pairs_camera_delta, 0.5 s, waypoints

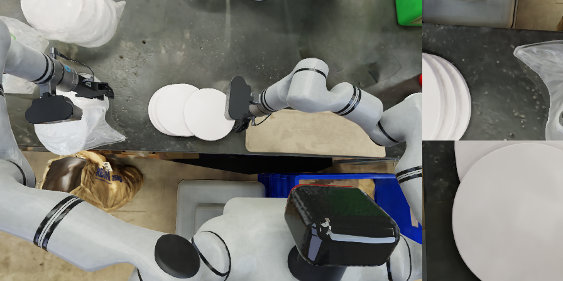R 81 -73 736, -29 10 95, 12 -98 14, 62. L -292 -124 648, 15 7 99, -98 11 14, 24. Camera 723, 10 -13 -99

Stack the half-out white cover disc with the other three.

R: position x=+0 y=+0 z=+0 | L: position x=+75 y=+4 z=+19 rotation rx=-3.7 ry=-4.9 rz=+15.1 grip=-15
